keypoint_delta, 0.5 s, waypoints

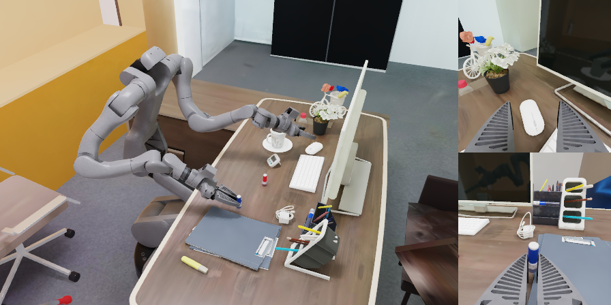R 36 1151 1306, 87 46 -19, -22 1 -97, 17. L 416 1108 1800, 78 49 38, 44 0 -90, 89. Camera 1240, 0 56 83, 100 0 0

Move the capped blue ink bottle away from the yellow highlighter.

R569512571495500545515499578 L500500500502500496498500504
